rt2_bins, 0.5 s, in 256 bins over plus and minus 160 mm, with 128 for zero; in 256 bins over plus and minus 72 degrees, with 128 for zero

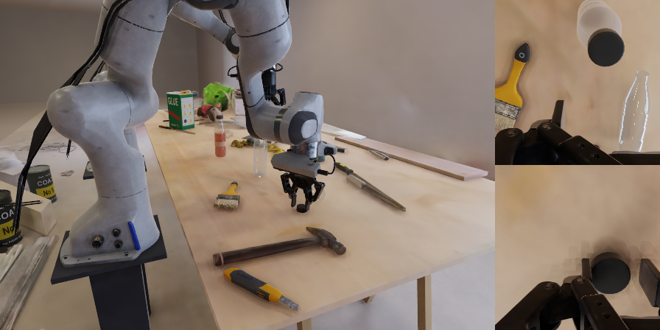R 497 -311 18, 1 2 -100, -50 86 1, 44. L 511 -25 240, -1 -14 -99, 100 -5 0, 87. Camera 33 -1018 450, 35 87 -34, 93 -37 0

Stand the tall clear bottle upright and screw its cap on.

0 128 128 130 128 129 128 254 129 125 128 128 128 128 1
